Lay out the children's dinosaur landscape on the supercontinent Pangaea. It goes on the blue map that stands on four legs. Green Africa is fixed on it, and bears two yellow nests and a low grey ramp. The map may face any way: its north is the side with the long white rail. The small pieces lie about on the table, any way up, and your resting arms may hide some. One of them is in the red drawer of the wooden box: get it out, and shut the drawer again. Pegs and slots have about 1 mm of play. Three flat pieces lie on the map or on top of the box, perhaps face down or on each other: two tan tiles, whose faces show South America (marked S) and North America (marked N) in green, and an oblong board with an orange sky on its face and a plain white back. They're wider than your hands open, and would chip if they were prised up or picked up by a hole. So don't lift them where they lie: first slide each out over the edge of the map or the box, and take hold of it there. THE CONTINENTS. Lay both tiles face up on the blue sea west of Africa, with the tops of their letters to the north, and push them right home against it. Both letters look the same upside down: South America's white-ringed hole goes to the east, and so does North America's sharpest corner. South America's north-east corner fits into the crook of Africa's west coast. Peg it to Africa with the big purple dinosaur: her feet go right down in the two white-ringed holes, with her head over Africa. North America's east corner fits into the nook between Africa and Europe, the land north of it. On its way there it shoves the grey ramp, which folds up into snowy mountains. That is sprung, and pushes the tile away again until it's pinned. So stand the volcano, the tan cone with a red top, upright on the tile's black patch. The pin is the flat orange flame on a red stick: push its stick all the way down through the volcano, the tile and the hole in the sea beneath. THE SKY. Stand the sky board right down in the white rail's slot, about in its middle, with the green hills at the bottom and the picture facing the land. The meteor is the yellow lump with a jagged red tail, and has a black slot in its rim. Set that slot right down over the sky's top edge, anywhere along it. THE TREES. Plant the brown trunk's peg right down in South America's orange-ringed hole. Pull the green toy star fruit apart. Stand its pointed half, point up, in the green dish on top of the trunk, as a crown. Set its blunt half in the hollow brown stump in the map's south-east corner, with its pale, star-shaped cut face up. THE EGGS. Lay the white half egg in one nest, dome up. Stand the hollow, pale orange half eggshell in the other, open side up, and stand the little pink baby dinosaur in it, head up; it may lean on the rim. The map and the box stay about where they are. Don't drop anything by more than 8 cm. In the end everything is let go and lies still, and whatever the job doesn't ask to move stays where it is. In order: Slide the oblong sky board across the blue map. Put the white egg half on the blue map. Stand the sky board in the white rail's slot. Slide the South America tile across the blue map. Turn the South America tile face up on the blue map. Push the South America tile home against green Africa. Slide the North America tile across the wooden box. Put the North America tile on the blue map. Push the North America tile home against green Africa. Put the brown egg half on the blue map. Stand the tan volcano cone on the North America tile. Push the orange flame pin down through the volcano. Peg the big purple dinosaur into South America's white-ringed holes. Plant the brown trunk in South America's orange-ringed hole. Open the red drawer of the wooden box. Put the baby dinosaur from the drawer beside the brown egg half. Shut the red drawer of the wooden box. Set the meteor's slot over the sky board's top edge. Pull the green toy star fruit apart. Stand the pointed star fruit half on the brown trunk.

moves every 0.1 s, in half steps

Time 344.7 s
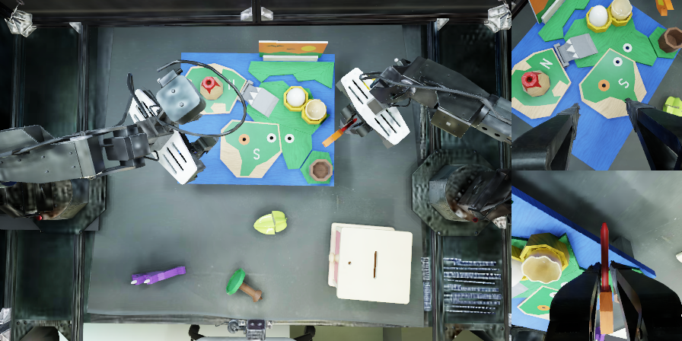C587 R542683281478596484562501421006 L477651275555577531560489421040

R441472477481510512495 L508452451500506486495
R428466472477512517495 L507442435499510484500
R451476478484508513495 L508456453500508489500
R449474477483508511495 L509460455499506487500
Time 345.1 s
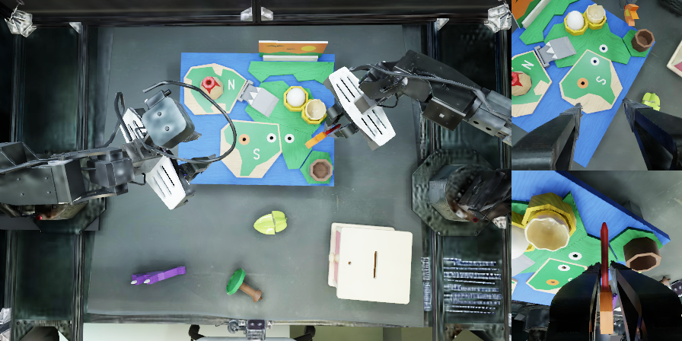C587 R533678278469592477557498418006 L477644266562574527555484418036

R440466475479510512495 L512460446497506486500
R431460469476510515495 L515454432497510483500
R428456467474508517495 L526480455499510487500
R427454465473508518495 L536504482499506490500
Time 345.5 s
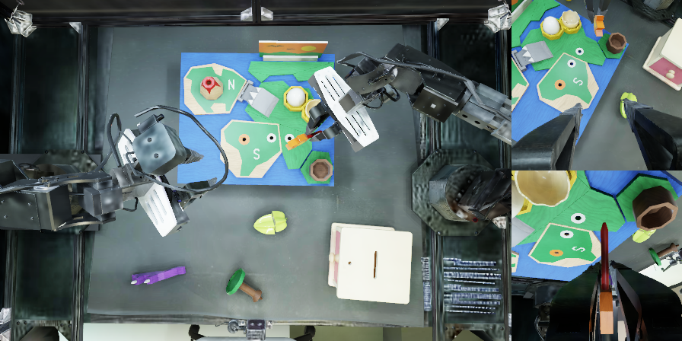C587 R522671274460585467552492415006 L479639257569569522549478416036

R427452468473510518495 L542524503
R428454464473508515495 L530524507
R431458464474506514495 L515520507
R440464467476506512495 L507512507
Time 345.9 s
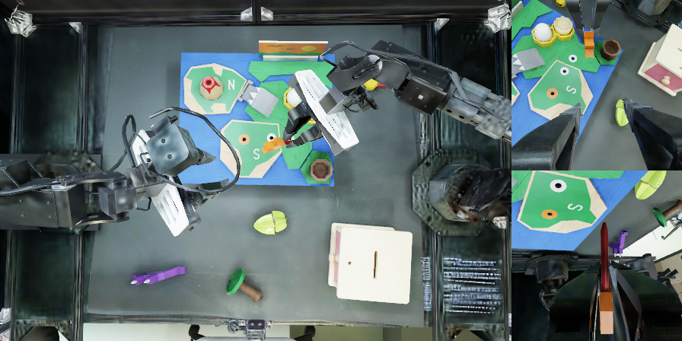C587 R510664269450576458549485414006 L483641256571567521548477415036

R451468470480504511495 L506510506
R468478478487502507495 L504510507
R473492478491502506495 L504510507
R475502477493502504495 L504508504
